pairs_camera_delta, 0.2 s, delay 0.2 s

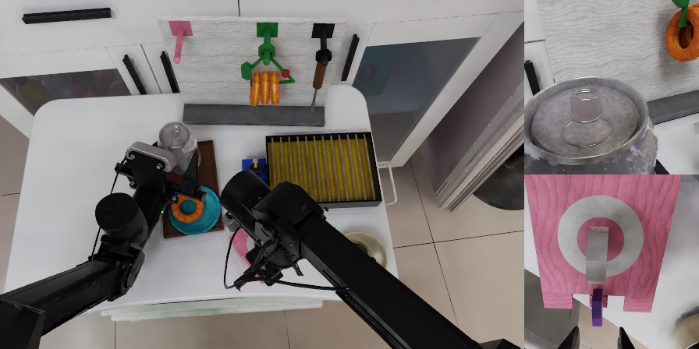R 31 145 673, 3 42 91, 79 -57 23, 25. L -153 -48 740, 34 -83 45, 94 32 -13, 66. Camera 761, 0 -38 -93

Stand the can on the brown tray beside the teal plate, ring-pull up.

R: position x=+0 y=+0 z=+0 rotation rx=+0.0 ry=+0.0 rz=+0.1 grip=+1 | L: position x=+0 y=+6 z=+12 rotation rx=-0.4 ry=+0.9 rz=-0.4 grip=-41
